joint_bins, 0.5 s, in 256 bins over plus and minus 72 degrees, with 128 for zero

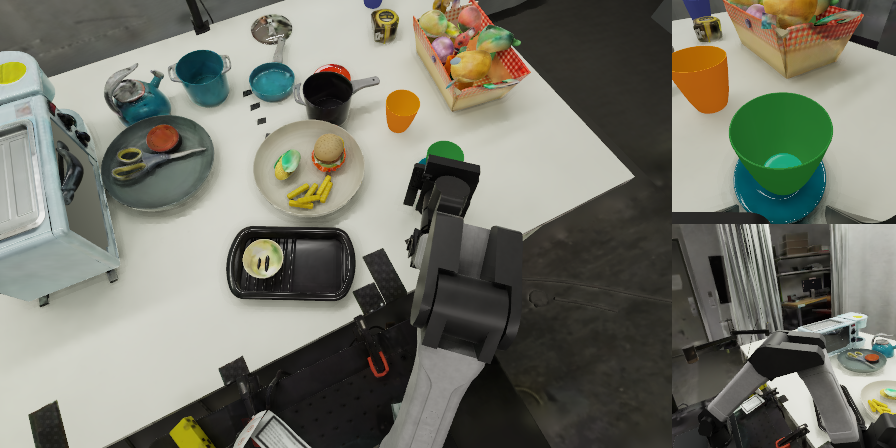R joints -43 139 66 49 0 0, 409 -378 24, 67 -62 -40, -68 -74 1, 74. Camera 149 0 758, 36 -18 -91, -46 -89 0

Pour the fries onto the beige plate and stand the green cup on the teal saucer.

124 89 131 54 92 101 255
